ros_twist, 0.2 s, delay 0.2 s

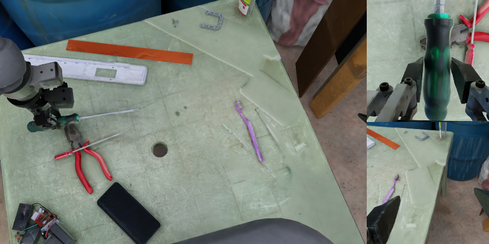R 294 -453 243, 75 30 -60, 38 -93 2, 88. L 483 240 87, 0 -5 -100, -100 4 0, 32. Camera 103 8 916, 34 -8 -94, -24 -97 0

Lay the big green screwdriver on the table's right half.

right_twist: {linear: {x: 0.000, y: 0.000, z: 0.000}, angular: {x: 0.00, y: 0.00, z: 0.00}}
right_gripper: {position: 0.088}
left_twist: {linear: {x: -0.103, y: -0.196, z: 0.020}, angular: {x: -0.08, y: 0.00, z: 1.18}}
left_gripper: {position: 0.000}
